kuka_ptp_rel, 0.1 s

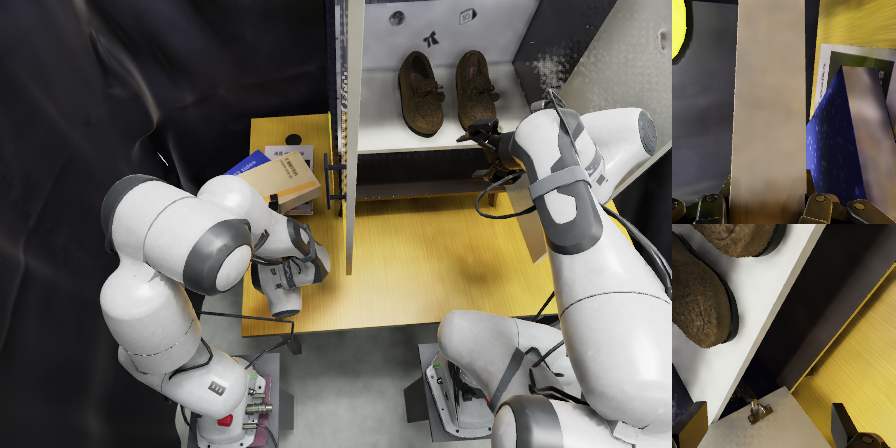R joints -16 -47 -1 -154 42 122 17, 408 -303 408, 49 45 -75, -61 -43 -66, 86. L joints -29 14 -6 -162 138 100 -89, 478 173 145, 98 11 -14, -13 -6 -99, 44. Camera -124 8 1118, 47 -1 -88, -6 -100 -2

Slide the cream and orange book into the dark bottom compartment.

R: PTP_REL {A1 -0.17, A2 0.03, A3 -0.09, A4 -0.07, A5 -0.30, A6 -0.30, A7 0.26}
R: GRIP(85.5)
L: GRIP(6.0)
